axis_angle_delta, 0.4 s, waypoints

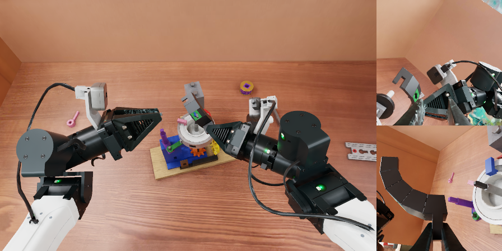R 310 -2 279, 51 82 -26, 22 -41 -89, 7. L 297 113 356, 41 -90 13, -76 -26 59, 20. Camera 54 8 754, 49 8 -87, 5 -100 -6

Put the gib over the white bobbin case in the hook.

right position: 0.2 -0.1 -1.0; rotation: -0.82 -0.57 -0.10 23.6; gripper: 0.0
left position: -0.3 0.2 0.5; rotation: 0.03 -1.00 -0.01 0.4; gripper: 2.1
